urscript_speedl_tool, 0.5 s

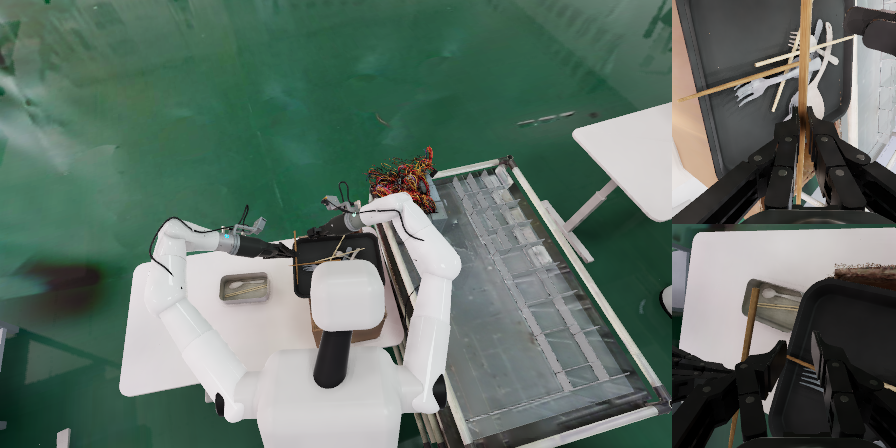R -105 1144 654, -63 75 20, 76 55 33, 21. L -165 1163 587, 75 65 16, 65 -76 -1, 5. Camera 1581, -1 85 52, 100 2 0

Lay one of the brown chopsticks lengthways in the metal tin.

speedl(in_tool([-0.017, 0.033, -0.013, -0.13, -0.10, -0.44]), a=5) # right
rq_move(201) # right
speedl(in_tool([0.019, -0.102, -0.052, 0.30, 0.02, 0.36]), a=5) # left
rq_move(255) # left
